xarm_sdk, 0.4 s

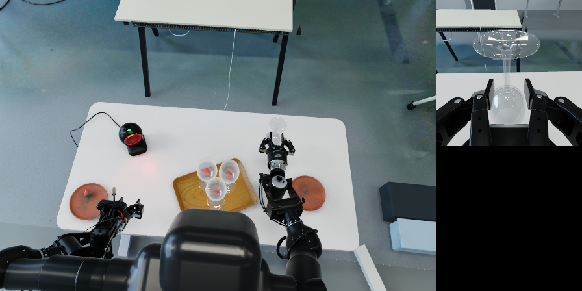R 618 -226 137, 96 -1 -28, -1 -100 1, 45. L 297 312 104, 71 -3 -71, -2 -100 1, 62. Camera -41 -29 1293, 45 3 -89, 10 -100 2
right.set_servo_cartesian([618.3, -226.5, 137.0, 178.5, -73.5, 1.0])
right.set_gripper_position(433)
left.set_servo_cartesian([297.0, 312.3, 104.1, 179.0, -45.0, -0.7])
left.set_gripper_position(605)

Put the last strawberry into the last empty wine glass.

right.set_servo_cartesian([639.9, -223.7, 140.6, 180.1, -74.0, -0.6])
right.set_gripper_position(3)
left.set_servo_cartesian([296.8, 375.2, 104.9, 179.9, -39.8, 8.9])
left.set_gripper_position(603)
